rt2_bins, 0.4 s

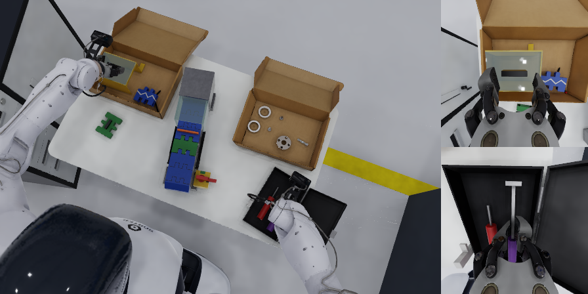R 387 -366 34, 34 -6 -94, -19 -98 -1, 5. L 613 402 123, 58 0 -82, 2 -100 1, 73. Camera 174 -186 1321, 24 9 -97, 36 -93 1

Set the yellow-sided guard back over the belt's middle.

0 129 129 124 128 127 128 255 132 129 124 129 127 128 152
